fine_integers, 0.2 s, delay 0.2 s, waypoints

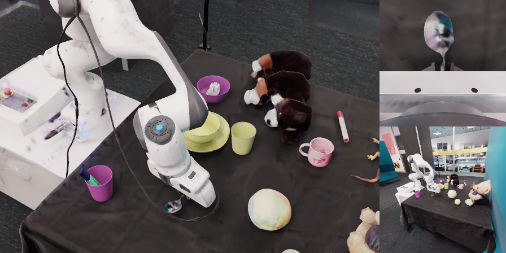R 530 -240 65, 9 21 -97, -98 18 -5, 8. Camera 904 -864 982, -37 64 -68, 87 50 0
53025,-24022,6473,-18898,22446,1523,769

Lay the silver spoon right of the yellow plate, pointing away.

48519,-17773,6389,-25999,13372,2147,0
